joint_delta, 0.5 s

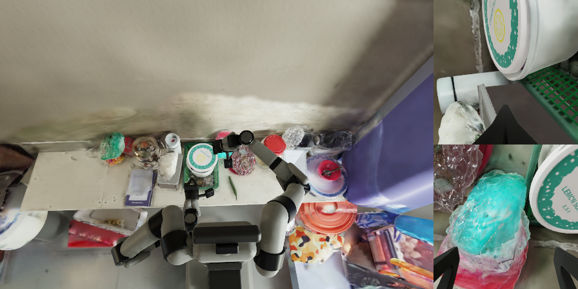R joints -40 31 -41 -105 -58 -50 -81, 484 -38 214, 32 2 -95, -11 99 -1, 79. L joints 15 63 -57 -145 -72 63 -1, 342 134 149, 93 1 -37, -37 0 -93, 0. Camera -90 35 1350, 46 -3 -89, -4 -100 1

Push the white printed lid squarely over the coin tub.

R498361471617392561516501 L491496502504507498511500
